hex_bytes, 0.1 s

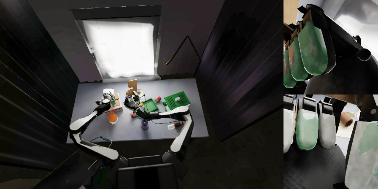R -98 1050 647, 29 6 96, 86 -45 -23, 7, tips 47 88 66, 47 55 69, 23 73 8, 36 71 -7, 49 71 -22. L -284 1165 632, 39 92 7, -25 3 97, 47, tips 26 -109 77, 27 -35 81, 18 -73 13, 35 -70 1, 50 -70 -13. Camera 1280, -2 86 51, 100 2 0

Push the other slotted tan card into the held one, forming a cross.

7F18058037D97C281DFFF8008008008008008008008008008008008008008008007B980D81C800800800898800800800800800800800800800800800800800800800
